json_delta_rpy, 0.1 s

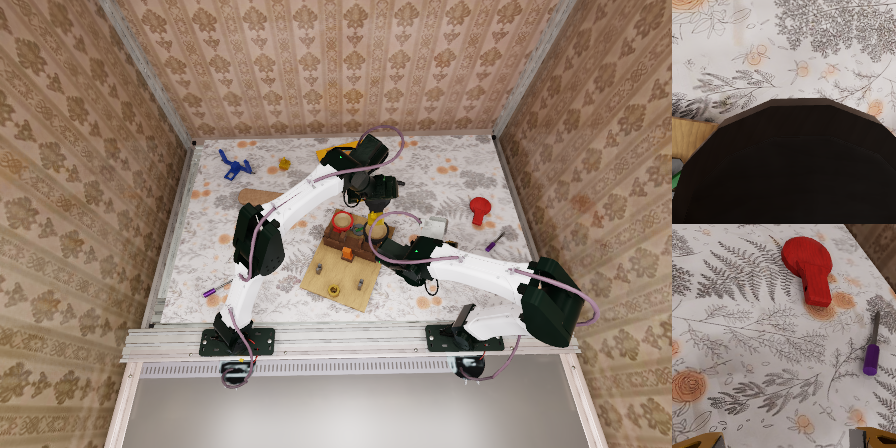R 221 -248 147, 67 -55 -50, -42 -83 37, 43. L 363 -86 173, 26 -42 -87, -14 -91 39, 80. Camera -169 16 958, 49 2 -87, -1 -100 -3

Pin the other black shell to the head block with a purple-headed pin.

{"right": {"position": {"x": -1.5, "y": -10.6, "z": -4.7}, "rotation": {"roll": 1.1, "pitch": -0.7, "yaw": -2.0}}, "left": {"position": {"x": -7.0, "y": -1.1, "z": -1.2}, "rotation": {"roll": 1.5, "pitch": -1.5, "yaw": -0.7}, "grip": 0.42}}
